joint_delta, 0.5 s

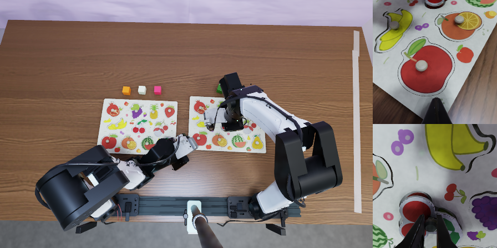R joints 16 105 61 -45 0 -80, 298 -160 26, 3 0 -100, 99 12 3, 11. L joints -50 101 14 50 8 6, 204 -21 18, 42 -70 -58, -86 -51 0, 0. Camera 60 0 795, 29 -1 -96, 1 -100 1

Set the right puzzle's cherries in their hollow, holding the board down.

R502512500502502500493 L501504498457495500500
